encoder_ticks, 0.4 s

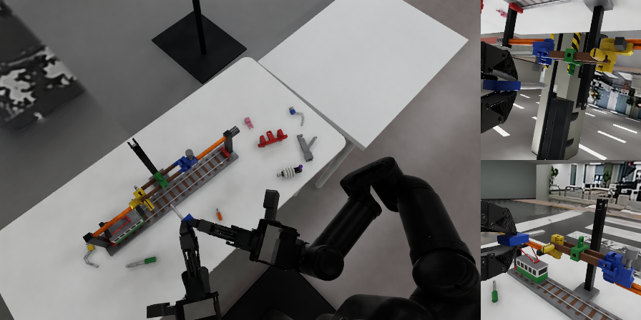R joints 143 -133 -86 -138 -112 -63 -27, 435 -10 252, 85 43 -31, -23 -23 -95, 12. L joints 3 38 -52 -123 121 -27 -6, 450 11 245, 87 -50 2, 4 12 99, 11. Camera 242 6 1053, 28 -27 -92, -69 -72 0
3675,536,1067,480,776,1328,1739,12,2077,2485,1457,645,3429,1738,1980,11

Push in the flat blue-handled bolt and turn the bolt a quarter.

3674,534,1067,480,778,1327,1736,22,2078,2485,1455,645,3428,1737,1979,0
